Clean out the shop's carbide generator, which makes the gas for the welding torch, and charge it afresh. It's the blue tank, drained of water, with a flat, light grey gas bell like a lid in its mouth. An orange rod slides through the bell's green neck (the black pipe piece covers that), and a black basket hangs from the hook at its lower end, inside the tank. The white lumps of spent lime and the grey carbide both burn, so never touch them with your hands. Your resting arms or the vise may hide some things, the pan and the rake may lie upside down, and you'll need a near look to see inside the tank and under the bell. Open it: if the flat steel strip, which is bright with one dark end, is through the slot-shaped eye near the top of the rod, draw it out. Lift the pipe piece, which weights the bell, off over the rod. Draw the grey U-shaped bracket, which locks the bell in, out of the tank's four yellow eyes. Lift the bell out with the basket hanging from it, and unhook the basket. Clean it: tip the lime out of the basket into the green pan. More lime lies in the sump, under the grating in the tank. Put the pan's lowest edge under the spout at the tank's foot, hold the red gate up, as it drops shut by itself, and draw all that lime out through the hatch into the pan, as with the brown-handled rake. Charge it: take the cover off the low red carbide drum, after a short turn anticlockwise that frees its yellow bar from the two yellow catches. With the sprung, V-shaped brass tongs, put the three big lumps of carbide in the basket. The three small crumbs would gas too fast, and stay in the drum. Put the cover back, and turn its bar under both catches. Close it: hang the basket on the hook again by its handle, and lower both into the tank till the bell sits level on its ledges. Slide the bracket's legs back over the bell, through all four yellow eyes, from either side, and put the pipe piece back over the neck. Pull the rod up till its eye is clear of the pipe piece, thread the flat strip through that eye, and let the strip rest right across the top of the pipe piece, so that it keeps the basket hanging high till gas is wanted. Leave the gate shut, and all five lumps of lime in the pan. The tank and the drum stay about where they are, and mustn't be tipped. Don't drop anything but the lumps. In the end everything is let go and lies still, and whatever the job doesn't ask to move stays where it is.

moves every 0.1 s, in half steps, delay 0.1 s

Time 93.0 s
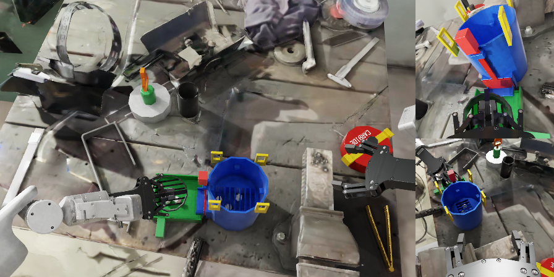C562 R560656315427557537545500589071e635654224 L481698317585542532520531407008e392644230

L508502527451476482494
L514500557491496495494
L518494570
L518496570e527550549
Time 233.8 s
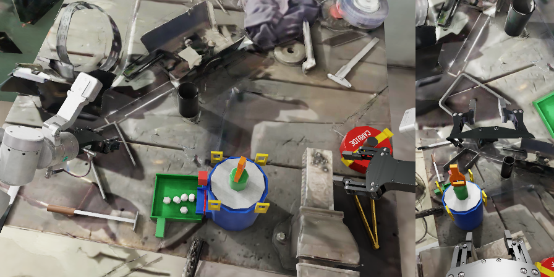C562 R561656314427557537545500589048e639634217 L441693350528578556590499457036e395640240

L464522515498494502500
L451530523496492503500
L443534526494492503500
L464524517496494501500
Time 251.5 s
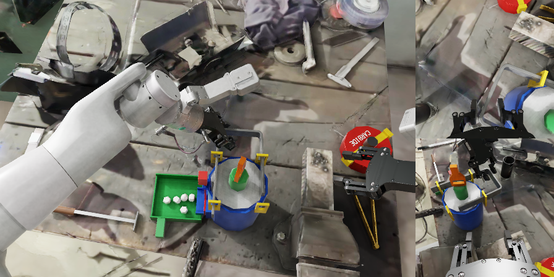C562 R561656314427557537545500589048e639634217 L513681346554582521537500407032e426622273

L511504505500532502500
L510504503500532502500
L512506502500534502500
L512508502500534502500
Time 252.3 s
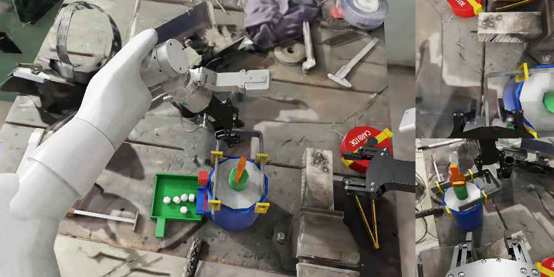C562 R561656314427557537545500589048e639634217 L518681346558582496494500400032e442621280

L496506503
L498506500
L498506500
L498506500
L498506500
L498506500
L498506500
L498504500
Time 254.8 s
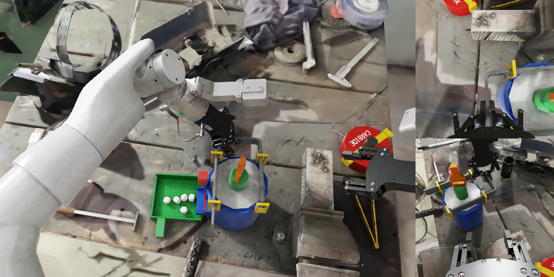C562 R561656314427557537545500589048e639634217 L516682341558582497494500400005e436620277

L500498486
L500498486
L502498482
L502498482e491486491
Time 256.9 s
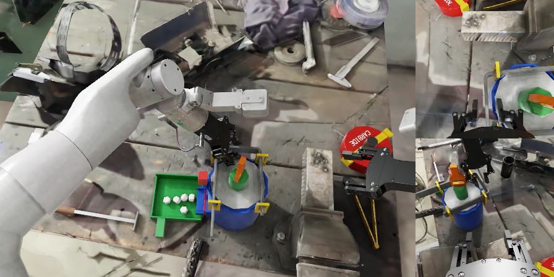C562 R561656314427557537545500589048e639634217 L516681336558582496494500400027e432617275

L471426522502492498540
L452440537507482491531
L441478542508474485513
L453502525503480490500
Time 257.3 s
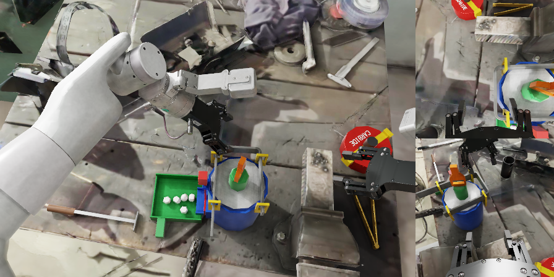C562 R561656314427557537545500589048e639634217 L510672341561579504503503400068e428615272

L457504524503480490500
L450502531506476487500
L455504524505480489500
L461508523505480489500
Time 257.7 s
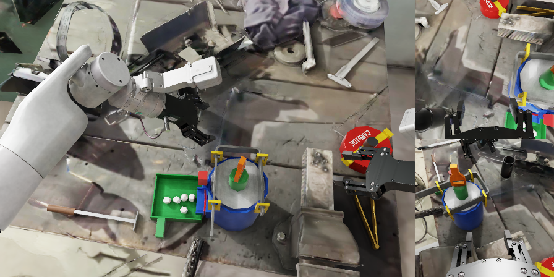C562 R561656314427557537545500589048e639634217 L500672347566574517519506402070e418619267

L454512532506472485500
L445522540506468483500
L451528537506470483500e460548473
L458536536506470483500e467548476
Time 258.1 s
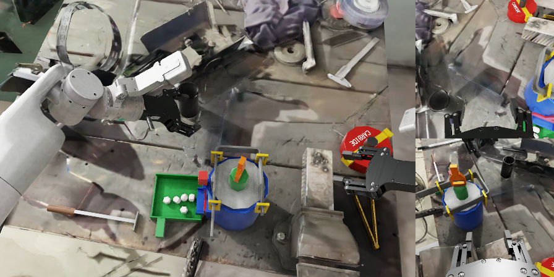C562 R561656314427557537545500589048e639634217 L490674355568565534538508408070e411624262

L462542533506468481500
L470548532506468483500
L472552532506468483500
L477550527504472485500
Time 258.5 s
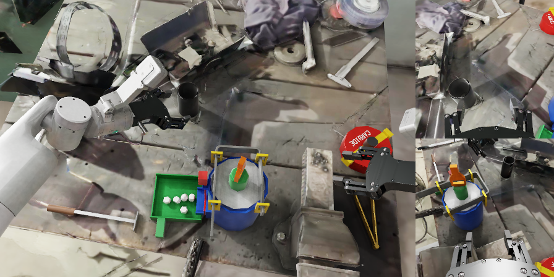C562 R561656314427557537545500589048e639634217 L483682363565554553560506420070e406632258

L479546523502478488500
L486534518503482490500
L491522509501490496500
L493518507501492496500
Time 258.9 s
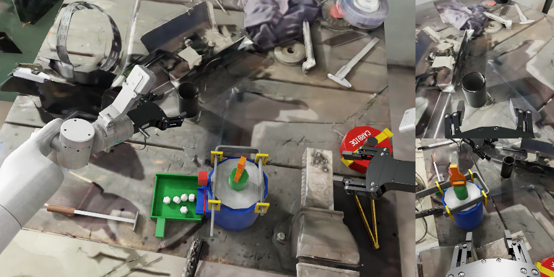C562 R561656314427557537545500589048e639634217 L479689368561547564572503430070e405637258

L491516511503490494500
L493520509501490496500
L495516507501492496500
L499512506501494496500
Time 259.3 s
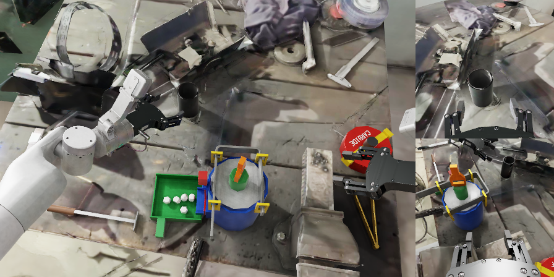C562 R561656314427557537545500589048e639634217 L477692371557543569576502436070e405639258

L497514504499494496500
L497514506501494496500
L495512507502494498500
L498510502
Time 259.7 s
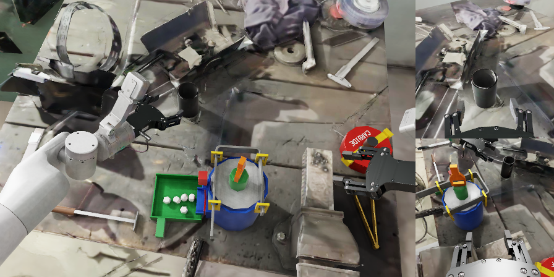C562 R561656314427557537545500589048e639634217 L477694372556541572579500439070e405640258

hold
hold
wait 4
L513520518
L525542535
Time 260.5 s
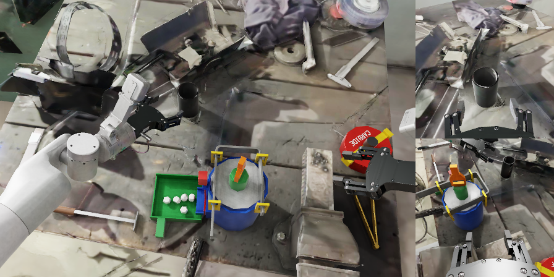C562 R561656314427557537545500589048e639634217 L477695373555541573580500440070e406641259

L528546530
L524538529
L522530531
L519520524
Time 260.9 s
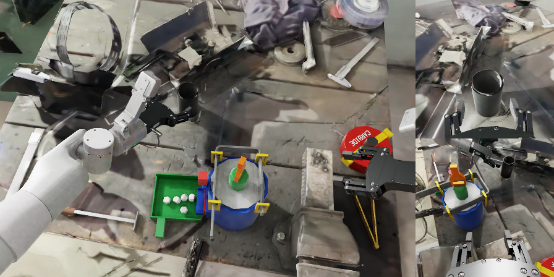C562 R561656314427557537545500589048e639634217 L482703380555541573580500440070e413645266

L515512520
L515506520
L517506518
L509504509
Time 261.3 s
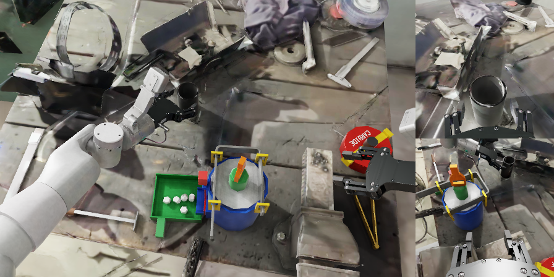C562 R561656314427557537545500589048e639634217 L485705384555541573580500440070e418647270

L507502507
L507502509
L510504511
L508506511
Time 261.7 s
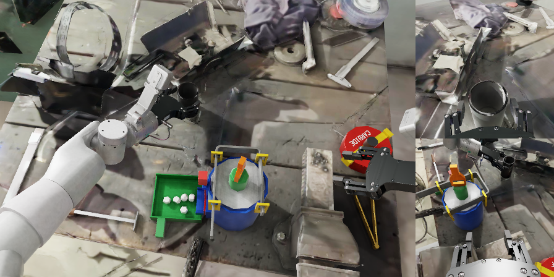C562 R561656314427557537545500589048e639634217 L487705386555541573580500440070e421648271

L510504511
L507502507
L504502501
hold
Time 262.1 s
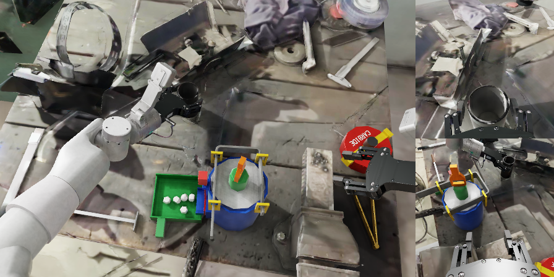C562 R561656314427557537545500589048e639634217 L488706388555541573580500440070e423648273

L500502500500500500460
L500500500500500500460
L500500500500500500460
L500500500498500500460
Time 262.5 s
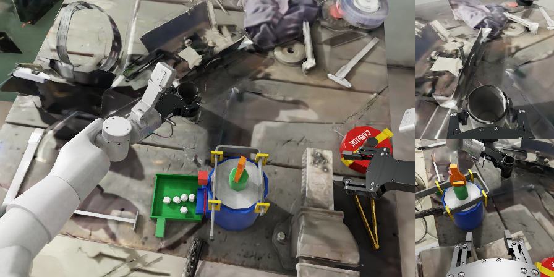C562 R561656314427557537545500589048e639634217 L488706388555541573580500440056e423648273

L500500500498500500460
L500500500500500500460e497508496
Le497508496
hold
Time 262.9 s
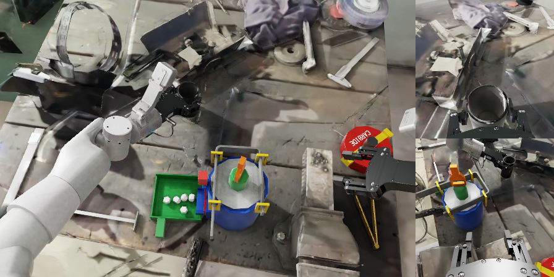C562 R561656314427557537545500589048e639634217 L488706388555541573580500440056e423649273

hold
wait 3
L497456496
L501412496
L504376501
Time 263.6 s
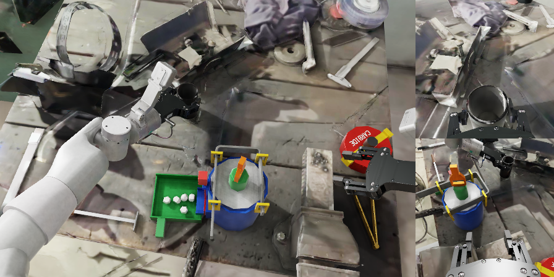C562 R561656314427557537545500589048e639634217 L488703387554543572580500440056e421647272

L508368501
L506372499
L506372499e484472488
L508372497e487478490
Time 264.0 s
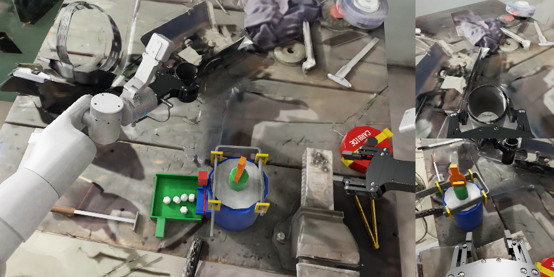C562 R561656314427557537545500589048e639634217 L488681386554543572580500440056e417639269

L509374495
L515380480504506497490
L519382465504508497490
L529398444504510497490
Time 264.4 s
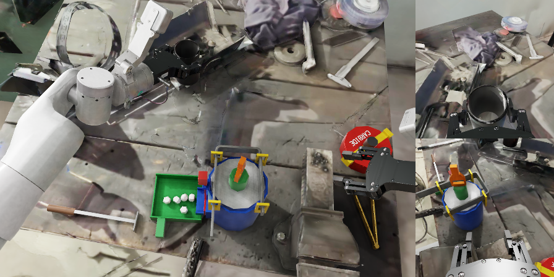C562 R561656314427557537545500589048e639634217 L490660383556543571579499438056e414633267

L535408431504514499490
L535436429504516499490
L529452433504514497490e477504479
L528468436502512498490e479510481
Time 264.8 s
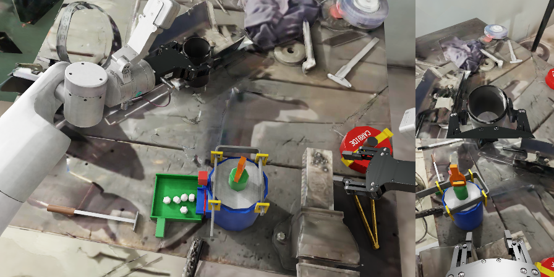C562 R561656314427557537545500589048e639634217 L496646369562542566573500431056e410629262

L530472437502512498490
L530476435502512500490
L530474435504512499490
L530472435504514497490
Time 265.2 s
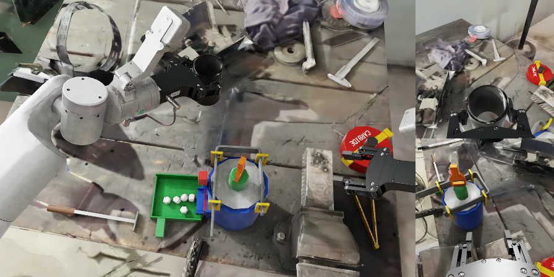C562 R561656314427557537545500589048e639634217 L502643356568542560567499425056e406630258

L529474433502514500490
L528474436502512500490
L530472435504512497490
L527474434504514497490
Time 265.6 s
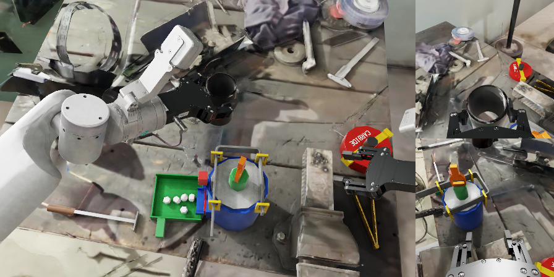C562 R561656314427557537545500589048e639634217 L508639343573542554559499419056e404630255

L527474434502514500490
L528474438502512500490e495508495
L527476444504510499490e496508497
L522484453502510498490
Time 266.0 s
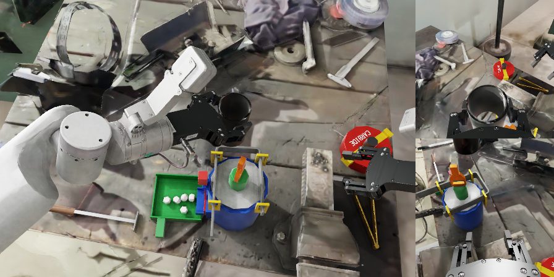C562 R561656314427557537545500589048e639634217 L513636330578542547552500415056e402631253

L515486464502508500490
L511486474
L509494481502504498490
L506504487
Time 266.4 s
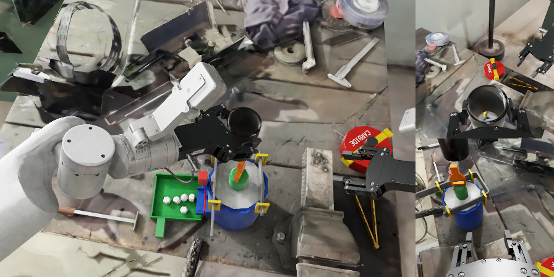C562 R561656314427557537545500589048e639634217 L516635323580542543548500412056e401631252

L505508489
L505508491502502500490
L505506491
L505508491
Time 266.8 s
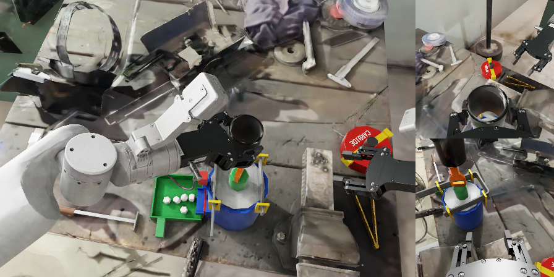C562 R561656314427557537545500589048e639634217 L517637320581541542546500411056e401632251

L505508491500502500490
L503504494
hold
hold
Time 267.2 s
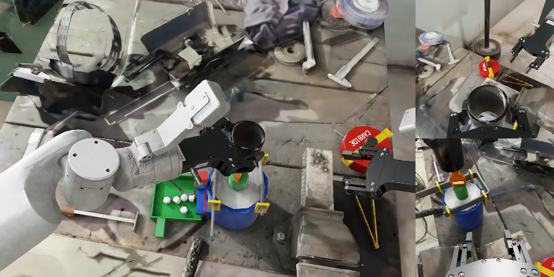C562 R561656314427557537545500589048e639634217 L518639319581542541546499411056e400632251

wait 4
L500516502
L500536502
L500558498
L502564498
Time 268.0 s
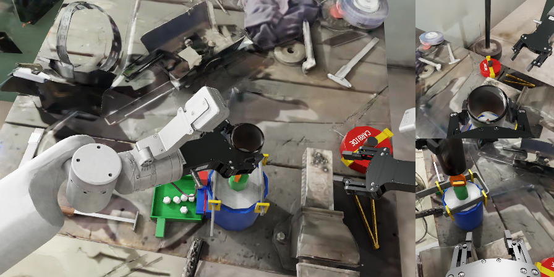C562 R561656314427557537545500589048e639634217 L518643319581541542546500411056e400633250

L500564498
L500564498
L500558498
L501552496
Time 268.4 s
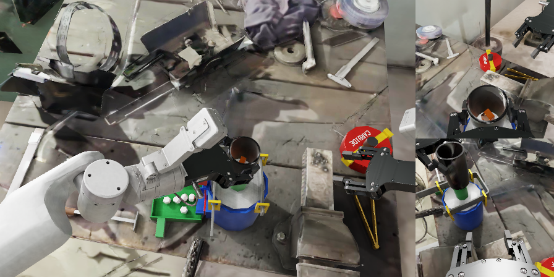C562 R561656314427557537545500589048e639634217 L518655320581541542546500411056e399636248

L501530496
L500526498
L500526500
L500530498
